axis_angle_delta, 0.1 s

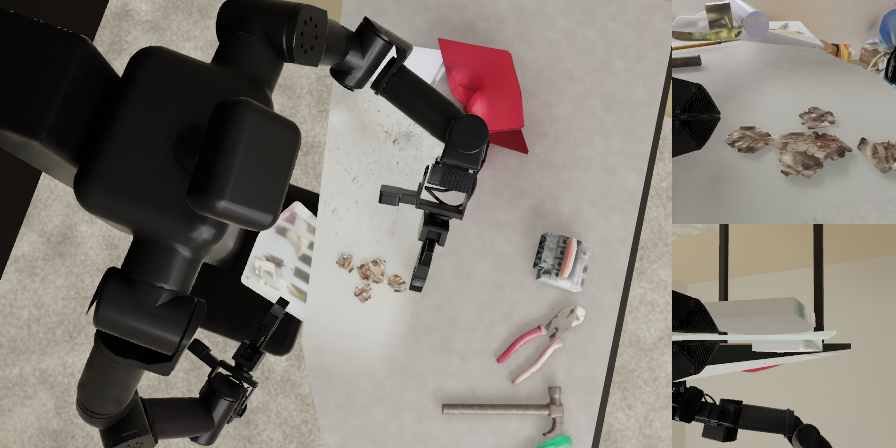R 122 -135 -59, 20 98 -2, 0 2 100, 5. L 386 2 21, 9 -84 -53, -5 53 -85, 0. Camera 267 -174 1364, -7 18 -98, 94 35 0

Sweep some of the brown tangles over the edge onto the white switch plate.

right position: 0.0 0.0 0.0; rotation: -0.58 0.24 0.78 0.1; gripper: 0.0
left position: 0.0 0.1 -0.4; rotation: 0.90 0.12 -0.41 0.3
